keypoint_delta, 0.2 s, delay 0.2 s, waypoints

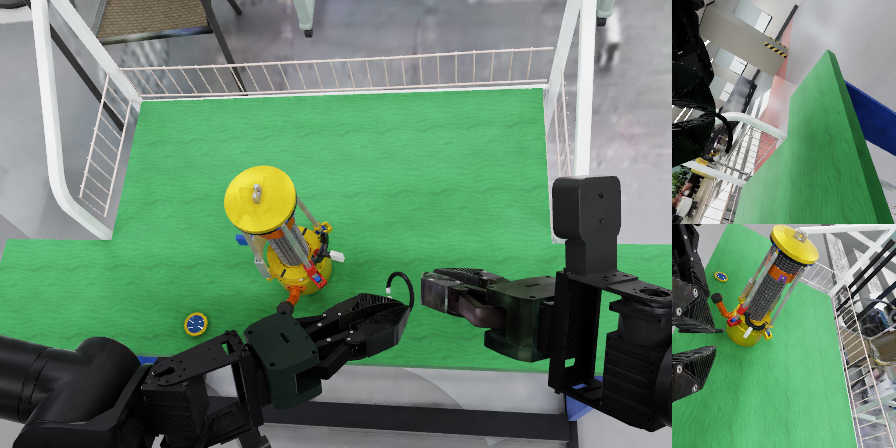R -5 664 217, -60 64 48, 80 54 27, 14. L -42 689 194, 82 36 43, -56 44 70, 5. Camera 874, -15 91 39, 99 16 0

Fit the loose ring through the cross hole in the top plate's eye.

R500499501497499498504503500 L511503503507492493500497499
